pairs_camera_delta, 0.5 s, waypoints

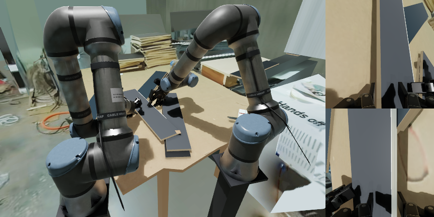R -73 -15 1072, -61 79 6, 61 42 67, 40. L -150 9 1025, 28 12 95, 61 -79 -7, 40. Camera 584, 0 -85 -53

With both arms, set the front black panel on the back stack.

R: position x=+1 y=+2 z=+2 rotation rx=+0.2 ry=+0.1 rz=+0.0 grip=-40 | L: position x=+1 y=+4 z=+2 rotation rx=-0.3 ry=+0.1 rz=-0.2 grip=-40
